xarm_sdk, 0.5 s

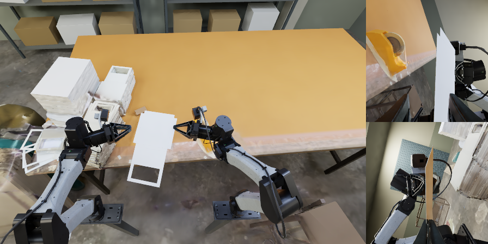R 265 -41 298, 20 98 3, 29 -3 -96, 1. L 271 160 283, 42 -90 -12, -29 -26 92, 36. Camera -157 -36 947, 57 -4 -82, -3 -100 3
right.set_servo_cartesian([265.2, -41.3, 297.9, -88.2, -17.2, -12.0])
right.set_gripper_position(8)
left.set_servo_cartesian([270.8, 160.1, 282.9, 97.6, -21.7, 22.1])
left.set_gripper_position(314)

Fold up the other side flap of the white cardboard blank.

right.set_servo_cartesian([267.3, -41.6, 291.2, -88.5, -16.9, -11.8])
right.set_gripper_position(0)
left.set_servo_cartesian([275.4, 152.0, 283.3, 92.9, -21.8, 22.9])
left.set_gripper_position(312)
